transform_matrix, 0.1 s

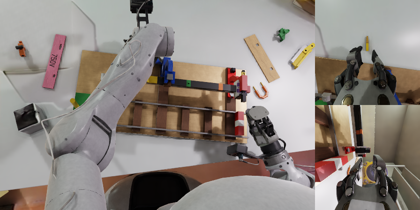R 318 -213 118, 92 38 -2, 3 -3 100, 29. L 589 119 53, 50 2 -87, 5 -100 0, 26. Camera 155 195 868, 23 -14 -96, -3 -99 14
right matrix: -0.381 0.028 0.924 0.318 0.924 -0.027 0.382 -0.213 0.035 0.999 -0.016 0.118; gripper: 0.029
left matrix: 0.864 0.053 0.501 0.589 0.047 -0.999 0.024 0.119 0.502 0.003 -0.865 0.053; gripper: 0.026

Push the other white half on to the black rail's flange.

right matrix: -0.381 0.029 0.924 0.313 0.924 -0.026 0.381 -0.215 0.036 0.999 -0.017 0.118
left matrix: 0.864 0.053 0.501 0.589 0.047 -0.999 0.024 0.119 0.502 0.003 -0.865 0.052; gripper: 0.025
